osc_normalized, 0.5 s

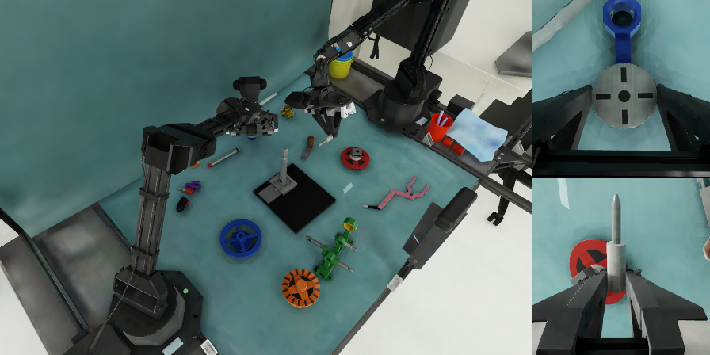R 48 -179 90, -47 14 -87, 88 -3 -47, 11. L 255 -54 35, 38 -33 -86, -66 -76 0, 48. Camera -332 450 824, 43 -42 -80, -69 -72 0

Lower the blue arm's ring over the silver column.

[0.004, 0.007, 0.002, 0.000, 0.000, 0.000, 1.00, 0.142, -0.009, 0.325, -0.029, 0.044, 0.130, 0.01]
